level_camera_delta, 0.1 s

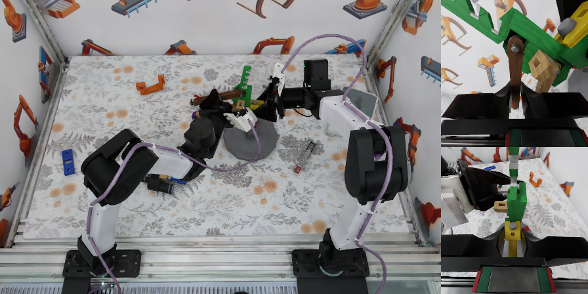R 105 783 582, -94 29 18, 19 1 98, 34. L -3 768 615, 33 -9 94, 51 85 -10, 18. Camera 948, 1 87 50, 100 -1 0

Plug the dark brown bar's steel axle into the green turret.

R500500500500500500466 L500499499500500500515
